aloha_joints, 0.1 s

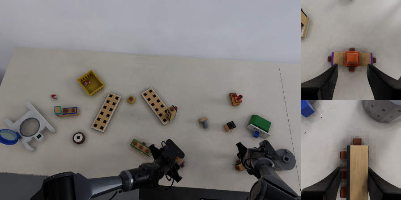R joints -25 96 -32 -26 21 56, 206 -448 20, 12 -23 -97, -87 -49 1, 43. L joints -70 111 -68 32 26 -50, 193 -117 82, 36 -37 -85, -73 -69 -1, 49. Camera 71 -36 966, 39 2 -92, 6 -100 0
[-1.218, 1.941, -1.191, 0.565, 0.452, -0.876, 0.49, -0.434, 1.678, -0.555, -0.445, 0.368, 0.982, 0.43]

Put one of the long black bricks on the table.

[-1.218, 1.941, -1.191, 0.565, 0.452, -0.876, 0.50, -0.436, 1.678, -0.555, -0.440, 0.368, 0.971, 0.00]
